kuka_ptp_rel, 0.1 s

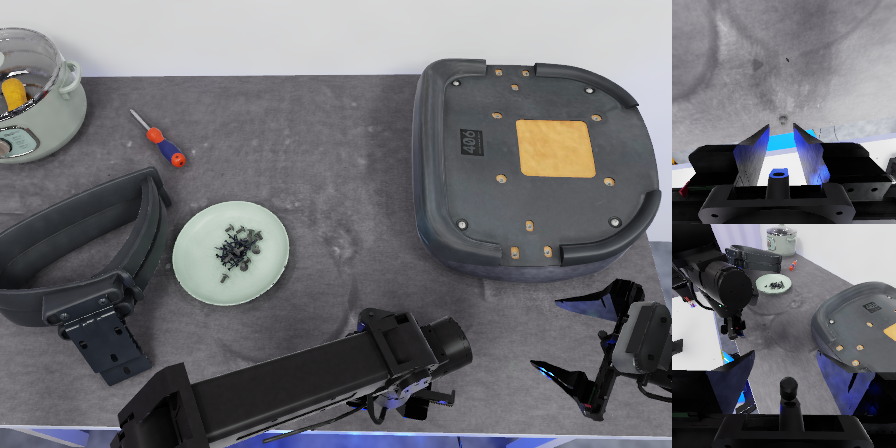R joints -30 70 53 -73 -55 -89, 228 -274 183, 42 71 -57, 86 -50 1, 87. L joints -65 123 100 -67 1 -55, 171 -69 44, -1 1 -100, -18 -98 0, 34. Camera 11 -17 850, 49 3 -87, 2 -100 -2

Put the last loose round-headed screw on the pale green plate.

R: GRIP(87.8)
L: PTP_REL {A1 0.02, A2 0.49, A3 -0.89, A4 1.27, A5 0.00, A6 0.02}
L: GRIP(34.3)
